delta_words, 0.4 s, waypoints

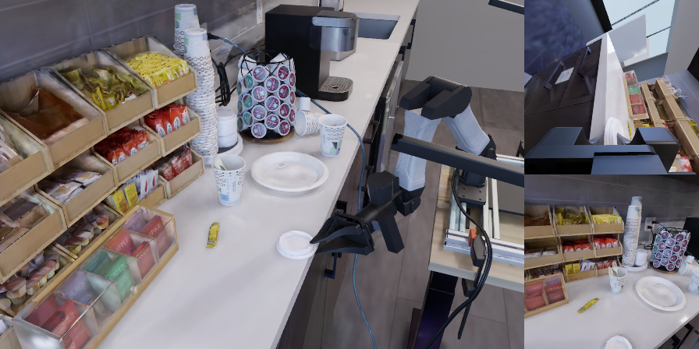R 123 668 822, -78 22 -59, -38 -91 16, 26. Camera 681, 0 50 86, 100 0 0

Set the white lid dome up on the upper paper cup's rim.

R tipaway 0 close 5
